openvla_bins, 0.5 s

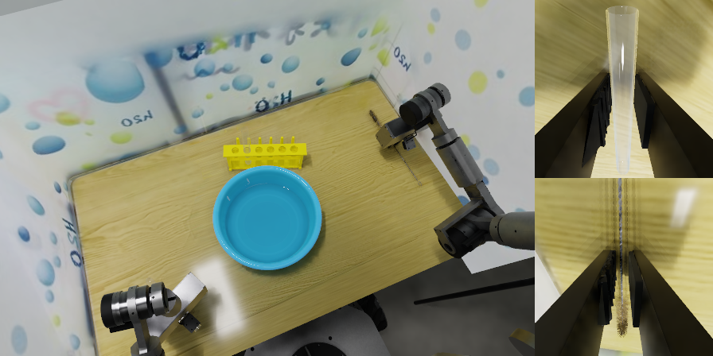R 370 -109 1009, 2 23 97, -91 41 -7, 11. L -203 325 815, -10 44 89, -64 66 -39, 19. Camera 891, 0 -41 -91

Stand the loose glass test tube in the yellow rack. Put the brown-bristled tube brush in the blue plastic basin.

128 127 128 129 127 128 0 128 128 128 128 128 128 57
